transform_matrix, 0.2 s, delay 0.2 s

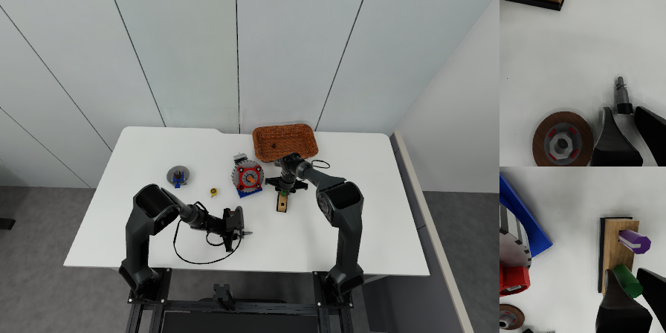R 350 -162 65, 0 -1 -100, -13 -99 1, 29. L 190 15 14, 7 -58 -81, -99 -12 0, 30. Camera -117 -13 1014, 52 -1 -85, 2 -100 2
right matrix: 0.992 -0.126 0.002 0.350 -0.126 -0.992 -0.006 -0.162 0.003 0.006 -1.000 0.065; gripper: 0.029
left matrix: 0.103 -0.992 0.071 0.190 -0.802 -0.125 -0.583 0.015 0.588 0.003 -0.809 0.014; gripper: 0.030

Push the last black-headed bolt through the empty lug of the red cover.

right matrix: 0.992 -0.126 -0.001 0.349 -0.126 -0.992 -0.007 -0.163 0.000 0.007 -1.000 0.064; gripper: 0.030
left matrix: 0.101 -0.992 0.070 0.190 -0.802 -0.123 -0.584 0.014 0.589 0.003 -0.808 0.014; gripper: 0.026
